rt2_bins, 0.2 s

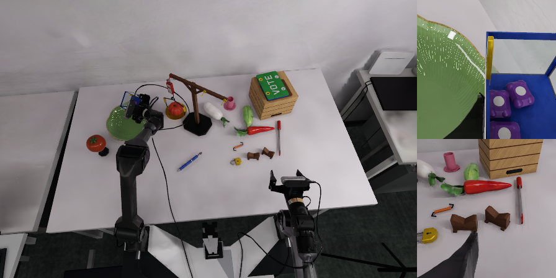R 171 -308 132, 93 -5 -36, -7 -100 -3, 99. L 601 327 103, 73 56 -38, 66 -45 61, 82. Camera -148 1 1034, 49 -1 -87, -7 -100 -3

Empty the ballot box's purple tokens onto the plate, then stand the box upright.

0 128 128 128 128 128 128 0 130 127 130 110 108 137 71
